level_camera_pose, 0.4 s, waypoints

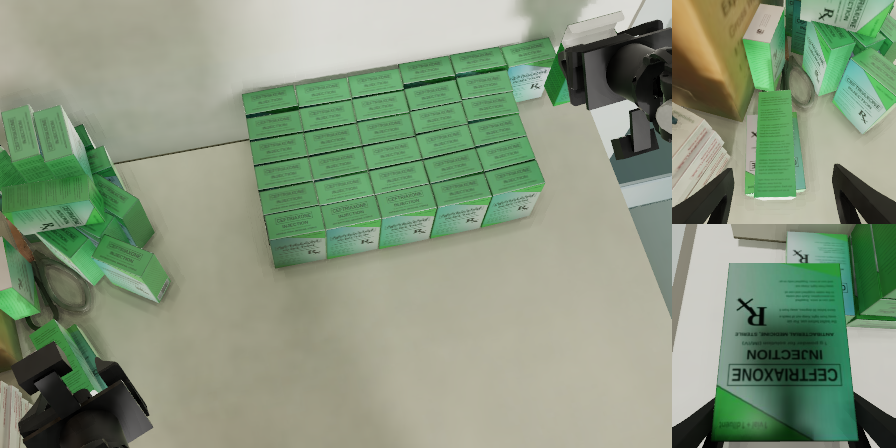R 300 824 574, -20 66 72, -96 3 -29, 67. L -271 864 189, -43 61 67, 84 0 54, 61. Camera 1002, 0 92 39, 100 0 0
R575706393480566572404503471067 L432716297457561567584500554061

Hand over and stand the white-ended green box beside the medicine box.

R569721393479567572405502470064 L432716297457561566584500555057
